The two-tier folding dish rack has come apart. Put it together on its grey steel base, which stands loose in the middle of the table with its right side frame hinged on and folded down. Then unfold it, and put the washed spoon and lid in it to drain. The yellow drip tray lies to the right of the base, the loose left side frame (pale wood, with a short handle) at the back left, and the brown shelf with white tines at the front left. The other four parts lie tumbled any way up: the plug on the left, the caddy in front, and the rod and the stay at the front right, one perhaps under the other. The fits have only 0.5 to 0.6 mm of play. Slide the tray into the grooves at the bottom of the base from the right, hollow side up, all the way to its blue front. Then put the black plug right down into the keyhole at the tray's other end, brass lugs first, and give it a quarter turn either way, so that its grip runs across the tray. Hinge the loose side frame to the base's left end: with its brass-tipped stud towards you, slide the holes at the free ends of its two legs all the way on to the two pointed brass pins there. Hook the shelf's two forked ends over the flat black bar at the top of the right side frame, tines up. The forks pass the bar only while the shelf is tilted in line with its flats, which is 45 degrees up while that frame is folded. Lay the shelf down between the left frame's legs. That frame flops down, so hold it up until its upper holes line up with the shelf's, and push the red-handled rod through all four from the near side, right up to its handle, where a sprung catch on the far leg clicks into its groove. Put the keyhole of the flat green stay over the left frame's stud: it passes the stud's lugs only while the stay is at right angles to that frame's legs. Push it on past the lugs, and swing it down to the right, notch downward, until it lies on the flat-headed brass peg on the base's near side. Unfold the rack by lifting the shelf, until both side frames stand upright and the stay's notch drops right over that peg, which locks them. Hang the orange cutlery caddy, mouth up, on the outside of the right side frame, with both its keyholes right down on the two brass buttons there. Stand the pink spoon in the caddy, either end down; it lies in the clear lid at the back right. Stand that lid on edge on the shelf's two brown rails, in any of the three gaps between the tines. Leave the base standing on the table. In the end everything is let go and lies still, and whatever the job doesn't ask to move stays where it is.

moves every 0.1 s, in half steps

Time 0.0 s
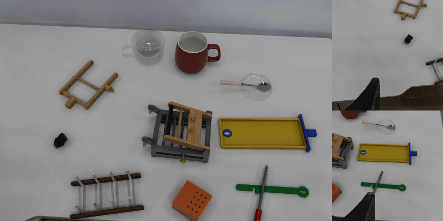C557 R570586267500564577600502499100 L422584276508572569598506482100

R499476518495508510500
R497454536491518521500
R495446542492520523500
R496436560494524525500 L507470536487496493460
R495432575492528529500 L513440571475490488460
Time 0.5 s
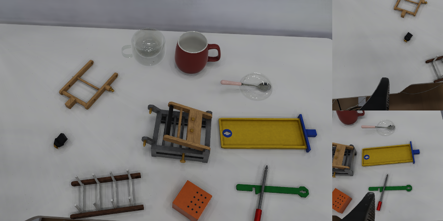C557 R569577274500569572598513487100 L423583278508576564598504483075

R496438581492530531500 L514436591475488486460
R496448579494528527500 L517446595481488485466
R497458572494524525500 L516460591483490485479
R498470552497518516500 L515472565489492489493
R500476556497520512500 L519482565491494491500
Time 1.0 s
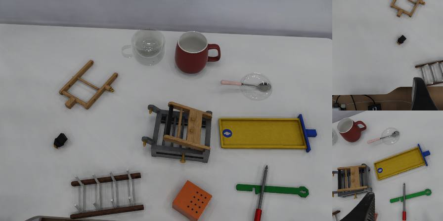C557 R568568287499573568591529470100 L426574294511585552599494489031

R501478566495520512500 L523490573489496493500
R500476578495522516500 L524492587486498495500
R502482558497516510500 L519492567492498495500
R496490558497516512500 L526498562492502495500
R493496567495518516500 L539504565489504493500
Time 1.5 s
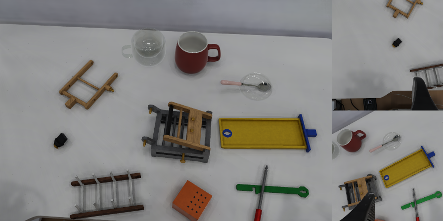C557 R567566300500577564583535457100 L429574307512589543599491490031

R490498581493522521500 L551508575487504491500
R490498563495516514500 L542506557491502491500
R488506561493516517500 L544512555493502492500
R487516565491518517500 L550520559491504493500
R483522575489520519500 L559524568489504493500
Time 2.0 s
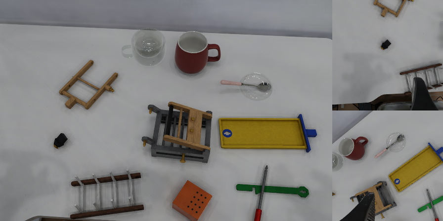C557 R565568313500581558573540444100 L438578319516593534598488488031

R488518559493516515500 L546518551491502493500
R486526555493516515500 L545522547492502495500
R484532557491518515500 L552528548492502495500
R481542566489522517500 L560538556490504495500
R486532551491516513500 L547528543494502494500
